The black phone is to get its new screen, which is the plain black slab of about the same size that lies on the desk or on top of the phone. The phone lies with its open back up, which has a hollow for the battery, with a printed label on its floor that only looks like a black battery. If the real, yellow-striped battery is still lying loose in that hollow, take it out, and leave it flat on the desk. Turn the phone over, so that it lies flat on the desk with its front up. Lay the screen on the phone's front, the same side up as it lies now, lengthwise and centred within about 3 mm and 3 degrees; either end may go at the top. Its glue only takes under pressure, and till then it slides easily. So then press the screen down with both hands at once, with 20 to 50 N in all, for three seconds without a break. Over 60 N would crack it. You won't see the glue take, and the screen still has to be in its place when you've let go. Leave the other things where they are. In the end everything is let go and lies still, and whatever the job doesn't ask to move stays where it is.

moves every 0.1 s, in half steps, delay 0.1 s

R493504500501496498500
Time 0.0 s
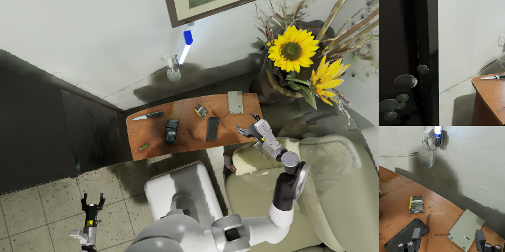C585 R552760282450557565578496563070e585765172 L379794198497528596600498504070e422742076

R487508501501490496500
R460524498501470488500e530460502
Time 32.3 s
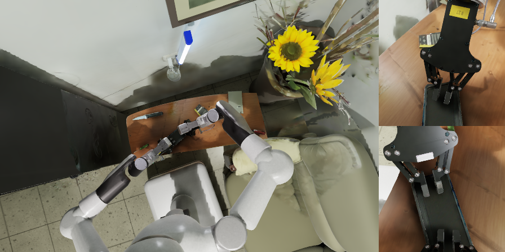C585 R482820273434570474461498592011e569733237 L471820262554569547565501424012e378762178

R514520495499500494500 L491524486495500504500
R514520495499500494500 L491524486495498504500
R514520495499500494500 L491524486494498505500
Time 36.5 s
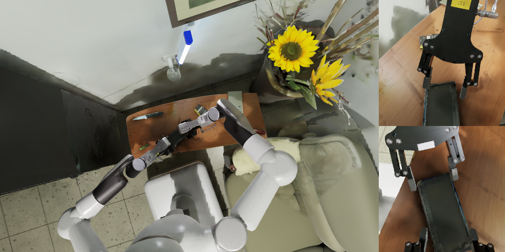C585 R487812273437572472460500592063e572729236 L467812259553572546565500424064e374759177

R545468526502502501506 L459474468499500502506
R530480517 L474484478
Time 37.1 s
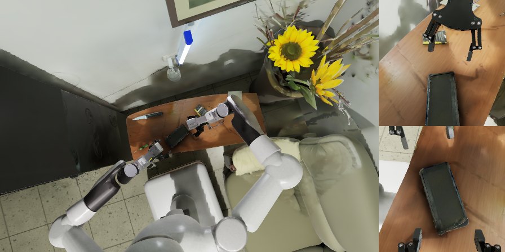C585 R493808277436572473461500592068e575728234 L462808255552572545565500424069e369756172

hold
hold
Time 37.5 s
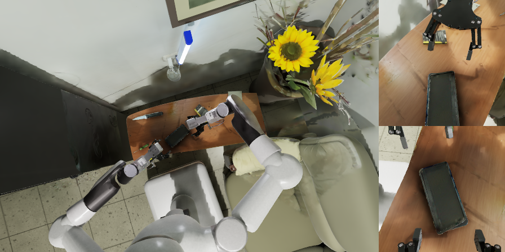C585 R493808277436572473461500592068e575728234 L462808254552572545565500424069e369756172

hold
hold
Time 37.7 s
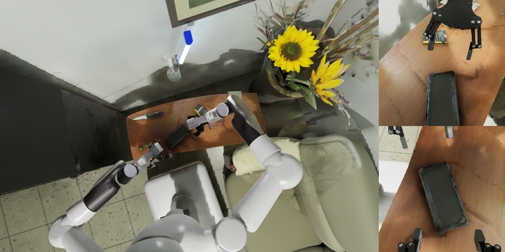C585 R493808277436572473461500592068e575728234 L462808254552572545565500424069e369756172

hold
hold
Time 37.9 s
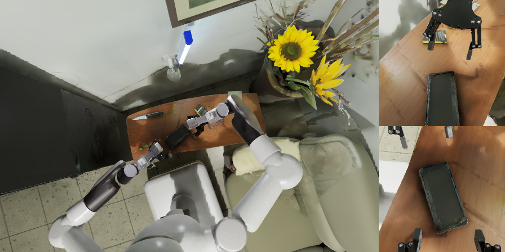C585 R493808277436572473461500592068e575728234 L462808254552572545565500424069e369756172

hold
hold
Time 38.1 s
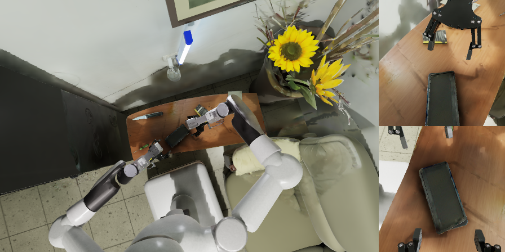C585 R493808277436572473461500592068e575728234 L462808254552572545565500424069e369756172

done
